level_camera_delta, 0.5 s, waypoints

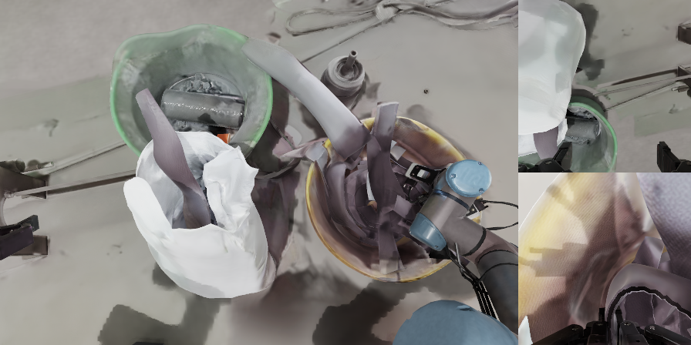R 487 920 163, 27 96 7, -86 27 -43, 9. L -422 505 49, 0 89 46, -100 -3 5, 88. Camera 1120, -3 97 24, 100 3 0

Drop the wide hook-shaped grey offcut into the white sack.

R498440500499499501491
